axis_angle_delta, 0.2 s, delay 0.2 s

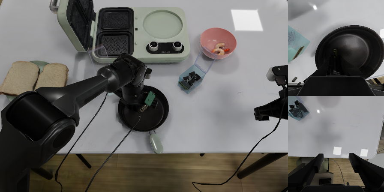R 251 -337 141, 22 -6 -97, 8 -99 8, 70. L 333 43 15, 0 1 -100, -37 -93 -1, 3. Camera 17 10 680, 47 0 -88, -1 -100 0

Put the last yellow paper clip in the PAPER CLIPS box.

right position: 0.0 0.0 0.0; gripper: 7.0
left position: 0.5 0.9 4.3; rotation: 0.29 -0.38 -0.88 5.4; gripper: 0.1
